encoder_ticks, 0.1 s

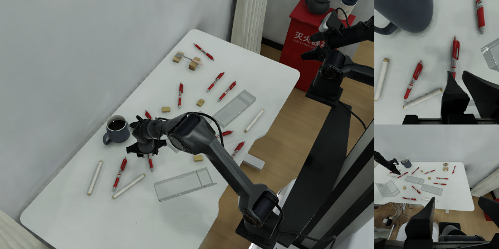R joints 3 1 -26 1 70 1, 93 -297 354, 75 7 -66, 7 -100 -3, 100. L joints -7 142 -92 -10 34 45, 464 210 50, 14 -15 -98, -72 -69 0, 29. Camera -26 742 1232, 30 -50 -82, -86 -51 0
2079,2057,1754,2062,2842,2056,100,1971,3660,1002,1934,2430,2563,29

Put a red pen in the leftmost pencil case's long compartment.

2079,2057,1754,2062,2842,2056,100,1970,3661,1009,1928,2415,2566,30
